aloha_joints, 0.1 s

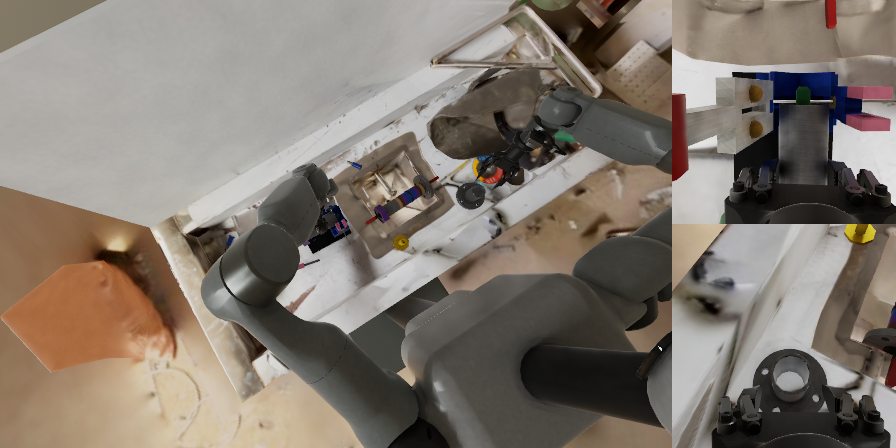R joints -30 2 -30 87 15 35 -74, 272 -432 100, -22 41 -89, 89 46 0, 64. L joints 133 77 -59 -84 -66 29 42, 440 143 109, -16 4 -99, -99 4 16, 48. Camera 264 182 1069, 16 -9 -98, -52 -85 0
[2.320, 1.352, -1.033, -1.467, -1.155, 0.497, 0.738, 0.54, -0.528, 0.033, -0.529, 1.516, 0.255, 0.608, -1.283, 0.71]

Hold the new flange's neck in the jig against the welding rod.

[2.324, 1.354, -1.040, -1.463, -1.158, 0.492, 0.739, 0.42, -0.527, 0.037, -0.528, 1.514, 0.258, 0.607, -1.286, 0.72]
